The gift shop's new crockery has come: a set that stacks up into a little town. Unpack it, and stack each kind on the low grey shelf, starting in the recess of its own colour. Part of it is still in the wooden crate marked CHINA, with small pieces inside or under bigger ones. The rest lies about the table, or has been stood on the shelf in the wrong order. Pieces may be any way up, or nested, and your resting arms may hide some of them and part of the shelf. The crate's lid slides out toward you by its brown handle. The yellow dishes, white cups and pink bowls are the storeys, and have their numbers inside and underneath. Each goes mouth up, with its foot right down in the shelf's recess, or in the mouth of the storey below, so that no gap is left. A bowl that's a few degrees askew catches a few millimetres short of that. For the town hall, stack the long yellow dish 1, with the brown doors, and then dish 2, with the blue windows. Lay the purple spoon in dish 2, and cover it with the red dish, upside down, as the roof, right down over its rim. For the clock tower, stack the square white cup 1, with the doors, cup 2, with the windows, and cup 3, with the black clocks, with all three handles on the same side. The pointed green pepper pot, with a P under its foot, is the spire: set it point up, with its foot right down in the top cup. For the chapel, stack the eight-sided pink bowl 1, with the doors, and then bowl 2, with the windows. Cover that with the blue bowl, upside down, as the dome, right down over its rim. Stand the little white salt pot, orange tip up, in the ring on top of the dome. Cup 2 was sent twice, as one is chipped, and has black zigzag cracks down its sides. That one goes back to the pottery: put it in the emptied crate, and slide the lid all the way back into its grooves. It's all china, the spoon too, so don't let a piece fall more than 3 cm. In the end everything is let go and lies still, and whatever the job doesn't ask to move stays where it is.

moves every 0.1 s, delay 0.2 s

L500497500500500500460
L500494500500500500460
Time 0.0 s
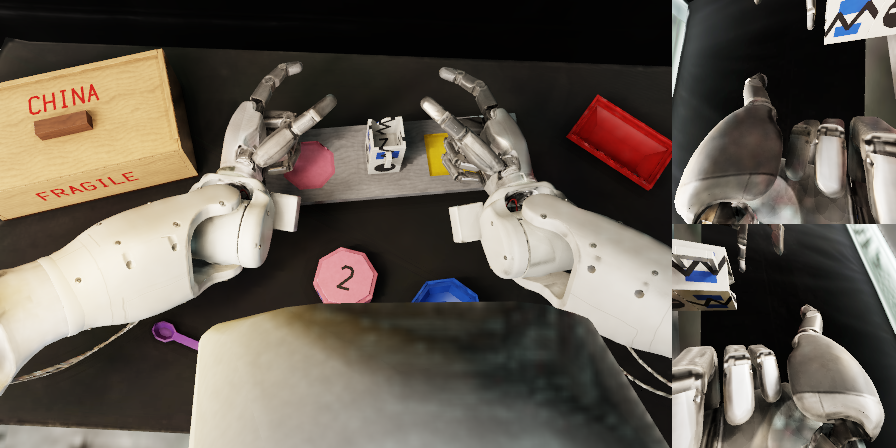C572 R532653339413489548469438428095e611616244 L495656342587491549464557574101e412615254

L499482500500500500466
L499470500500500500485e488493494
L492462502503501501494e485491491
L486462501506501502500
L472472502513503504500
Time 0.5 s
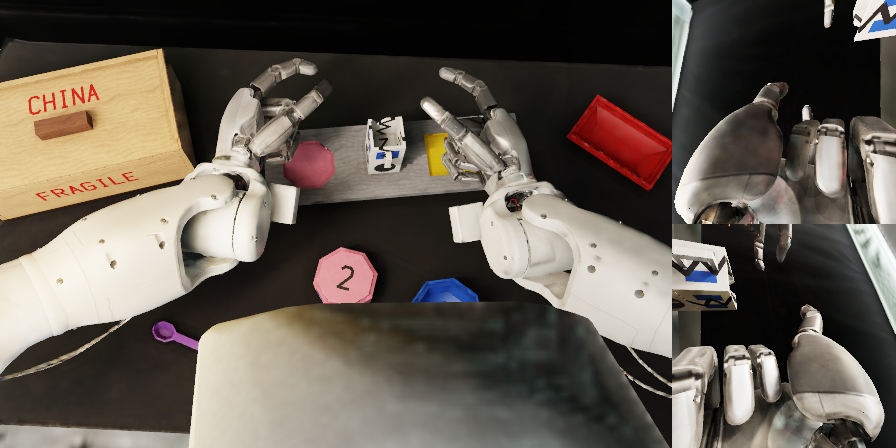C572 R532653339413489548469438428095e611616244 L495644342587490548465555576041e408612252

L461483502518505507500
L454499501517506512500
L453509500516507515500
L451514499514507518500e488497485
L451515497512507521500e489497485
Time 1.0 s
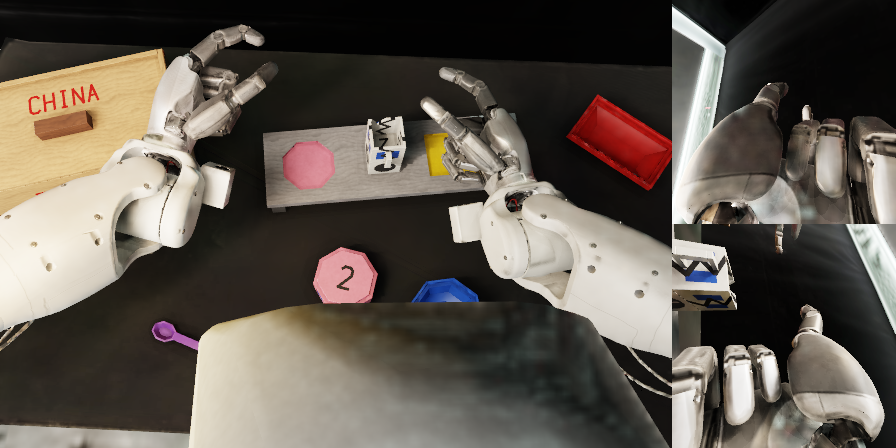C572 R532653339413489548469438428095e611616244 L475638343593493536467525591041e399606246

L448517496508506524500
L447515497506505525500
L444514496502504527500
L443514495499504529500
L438514495496502531500
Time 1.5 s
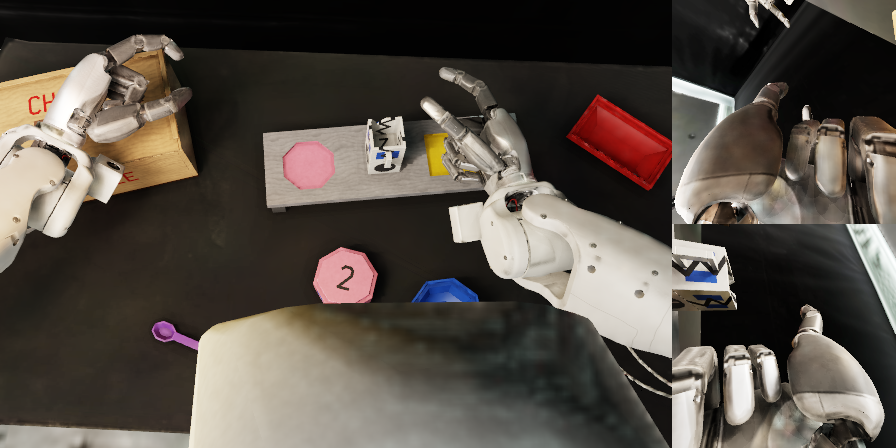C572 R532653339413489548469438428095e611616244 L448646341591532525474498597041e393599239

L436514494493500532500
L435512492490498530500
L436511491489497529500
L454511493492497521500
L472511496495498513500
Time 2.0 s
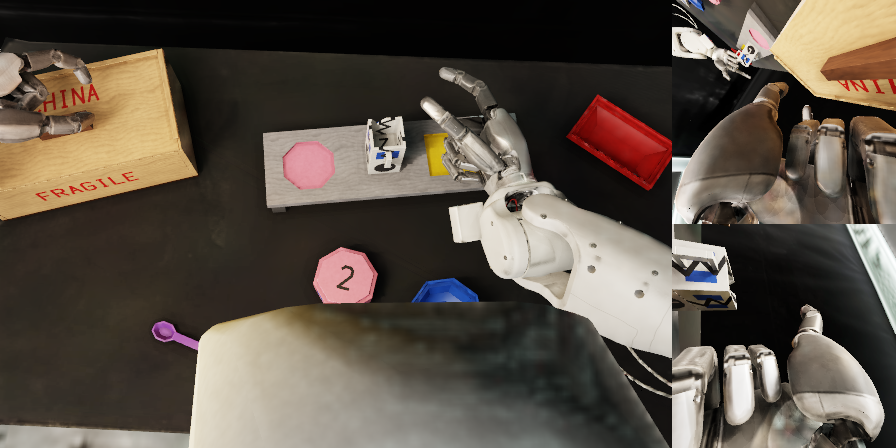C572 R532653339413489548469438428095e611616244 L414654337558580515477498597041e388590233

L488512498497499506500
L498510500
L502506500
hold
hold
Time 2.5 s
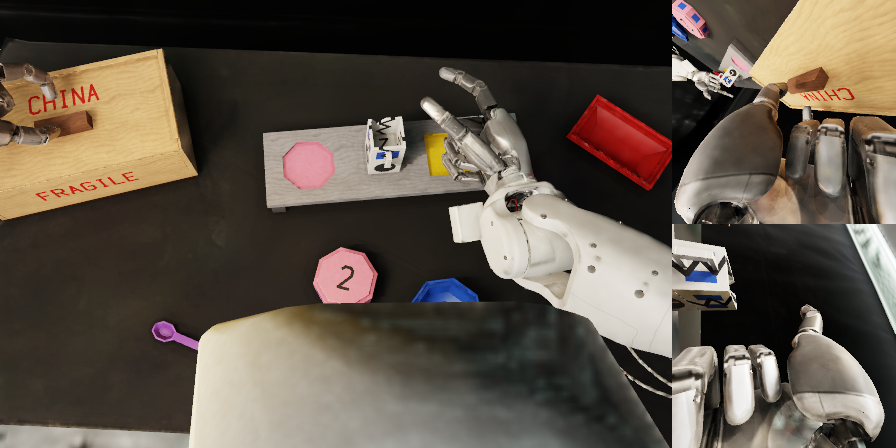C572 R532653339413489548469438428095e611616244 L407659336548587513475500597041e388589232

hold
L501505500
L503509500499499500500
L504511500
L503510501
L502509500
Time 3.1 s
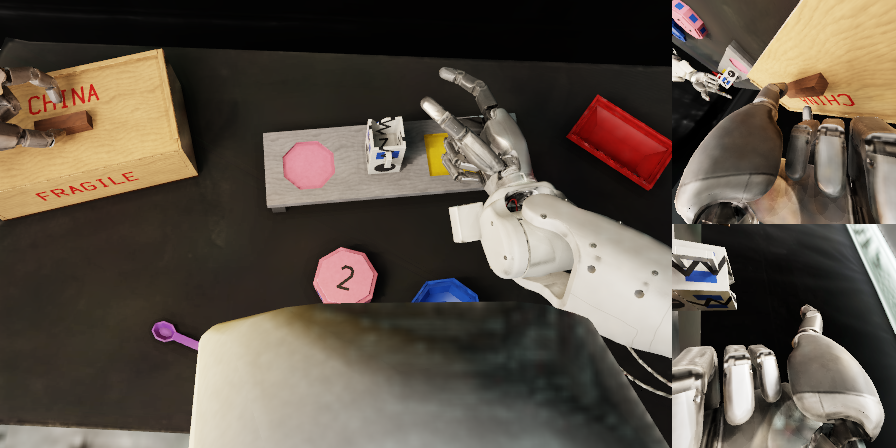C572 R532653339413489548469438428095e611616244 L408662336548587512474501597041e388590233

L502507500
L502505500
L501503500
L500501500500500500460
L500500500500501500460
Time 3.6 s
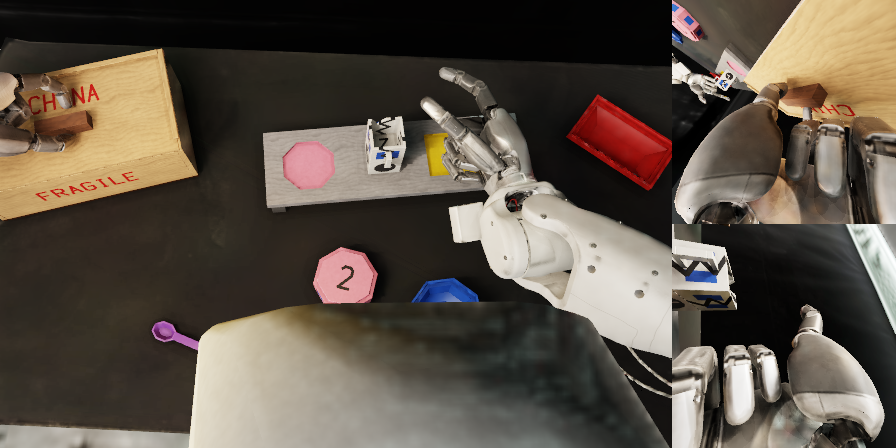C572 R532653339413489548469438428095e611616244 L409665336548587512474501596041e389591235

L500500500500500500485
L500500500500500500485
L500500500500500500485
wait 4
L501501498
L501501497
L503501489
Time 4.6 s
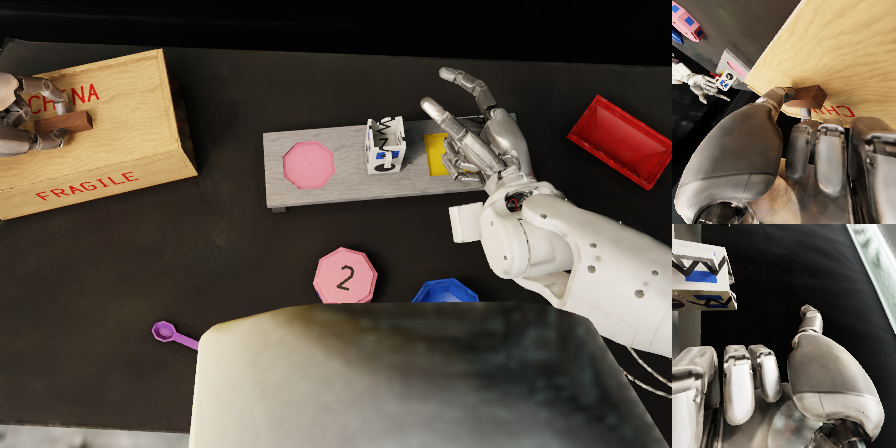C572 R532653339413489548469438428095e611616244 L409665336548587512474501597017e388591234

L504501483
L505501477
L507501473
L507500471
L507501471
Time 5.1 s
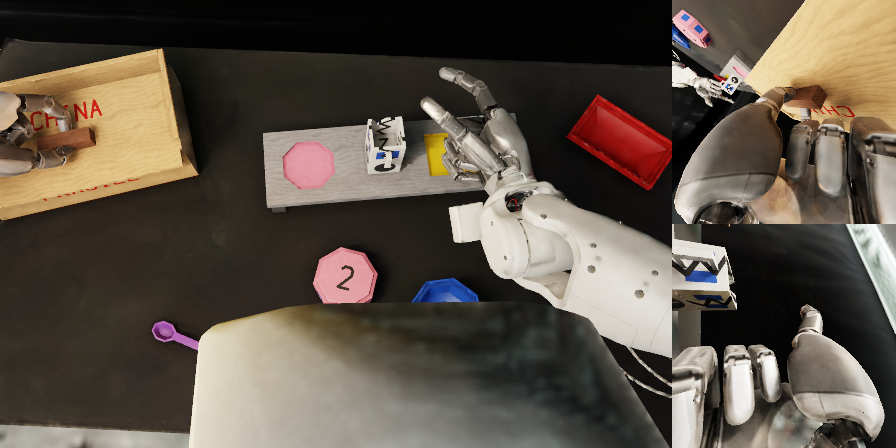C572 R532653339413489548469438428095e611616244 L412666327548587513474500596017e386588227

L507501471
L507501471
L507501471
L507500471
L507501471
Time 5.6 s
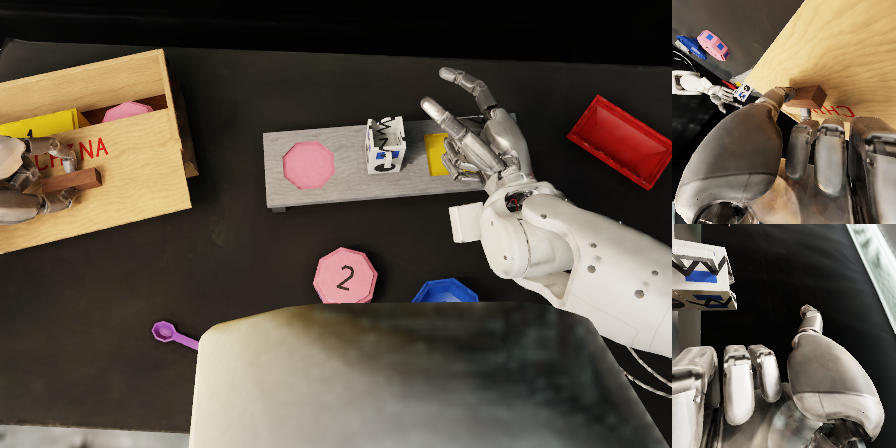C572 R532653339413489548469438428095e611616244 L416666312549586513474500597017e383583216

L506501472
L505501476
L505501479
L503500486
L501500493
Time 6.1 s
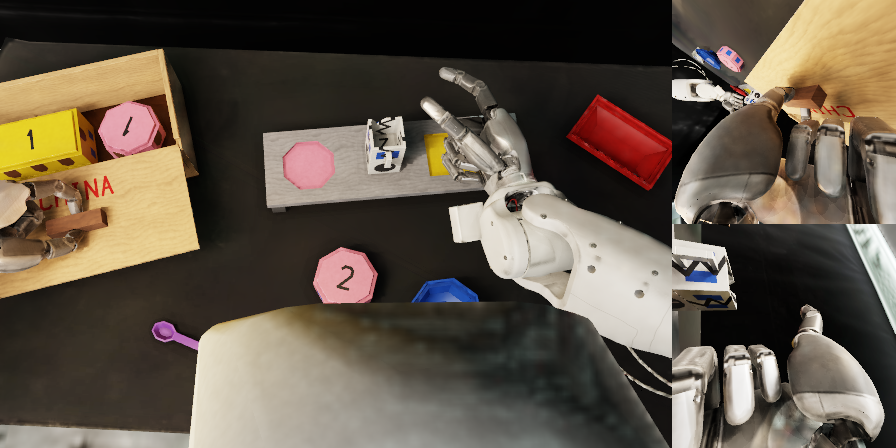C572 R532653339413489548469438428095e611616244 L419666298549587512474501597017e383579208

hold
hold
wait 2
L500504499
L500509497
L501522493
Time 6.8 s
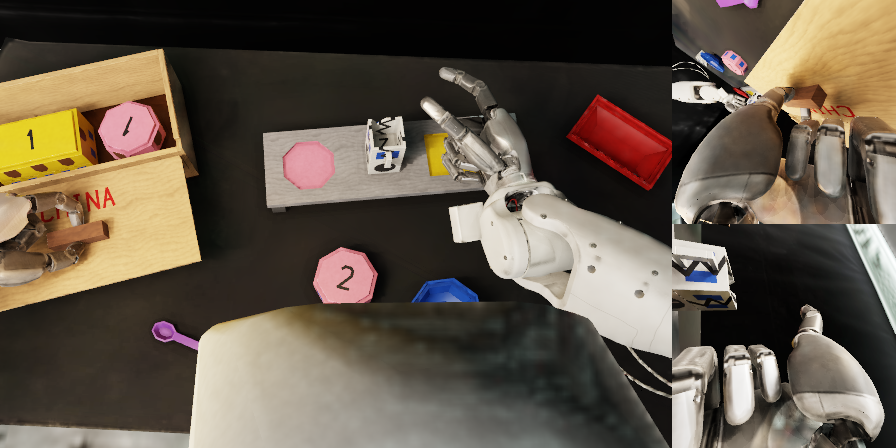C572 R532653339413489548469438428095e611616244 L419666297548587512474501597017e383579207

L502532490
L503537492499501500490
L502539495
L502528497
L502516499
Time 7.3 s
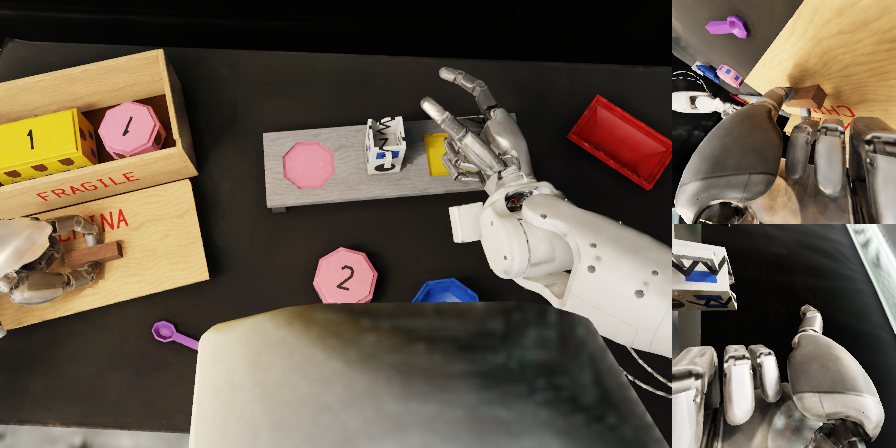C572 R532653339413489548469438428095e611616244 L420683293548587512474501597017e383583213

L501506501
hold
hold
hold
L500502500
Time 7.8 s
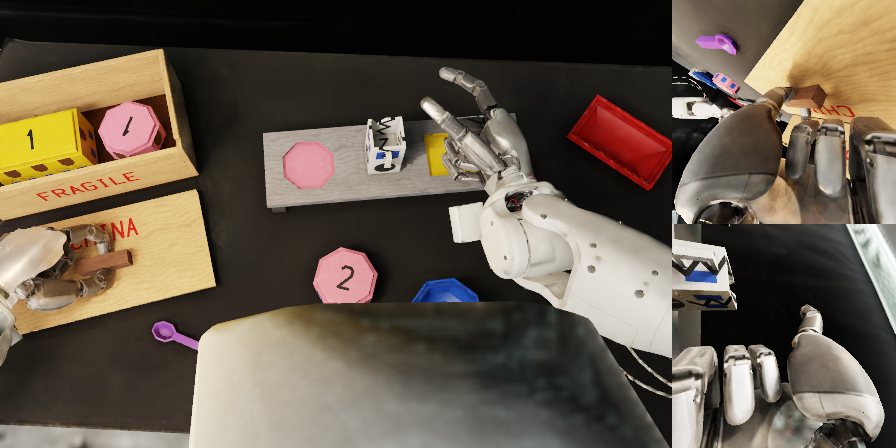C572 R532653339413489548469438428095e611616244 L420687293548587511475501597017e383586217

L500505501
L500505501
L500505500
L500504500
L500503500
hold
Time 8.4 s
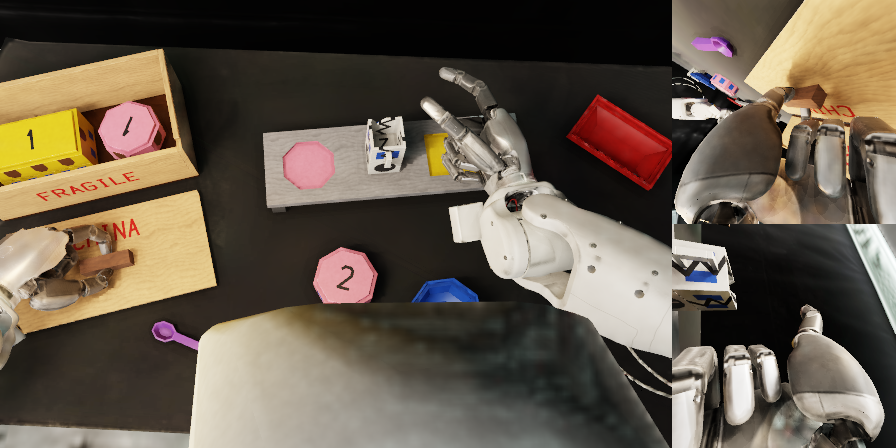C572 R532653339413489548469438428095e611616244 L420689293548587511475501597017e384587218

hold
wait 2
L500500499500500499527
L500500499500500499527
L500500500500500500521
L500500500500500500505
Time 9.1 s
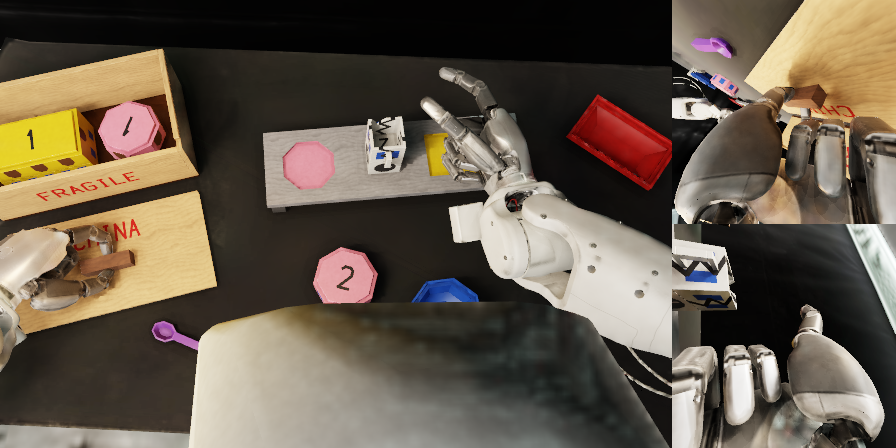C572 R532653339413489548469438428095e611616244 L420689293549586512475501597036e384587218

hold
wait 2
L499495500
L498491500
L496483500
L495476499
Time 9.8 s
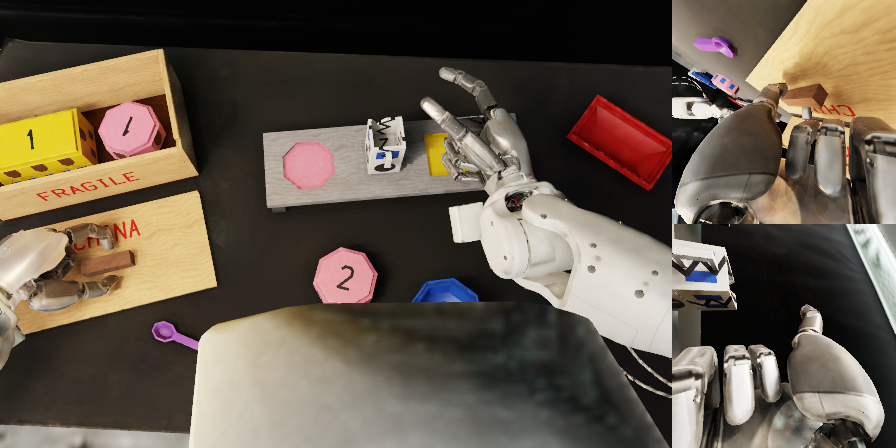C572 R532653339413489548469438428095e611616244 L420688293549586511475502597039e383586216

L495472500
L497471501
L494464510499500504540
L489459518499500507540
L482459529498500510523
